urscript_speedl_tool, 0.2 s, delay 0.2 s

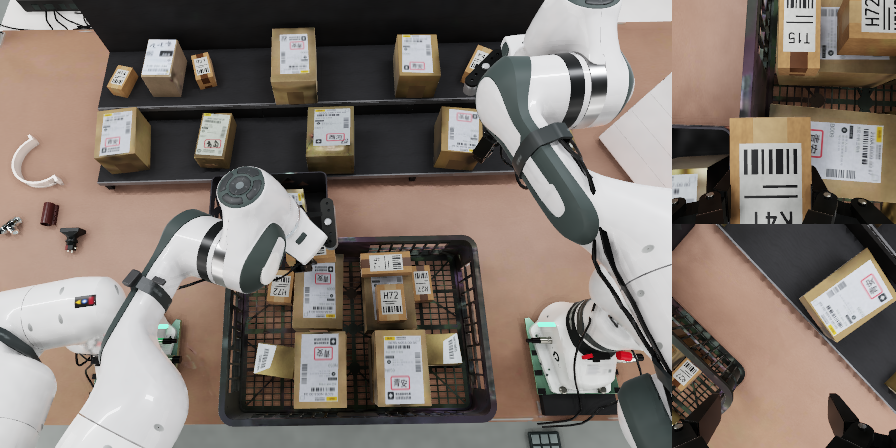R 308 708 429, 0 100 0, 68 0 74, 89. L -62 845 250, 22 98 2, 8 0 -100, 57. Camera 1040, -1 94 34, 100 1 0

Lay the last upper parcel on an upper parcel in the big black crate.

speedl(in_tool([0.000, 0.000, 0.000, 0.00, 0.00, 0.00]), a=5) # right
rq_move(0) # right
speedl(in_tool([-0.009, 0.006, 0.038, 0.00, 0.00, 0.00]), a=5) # left
rq_move(207) # left
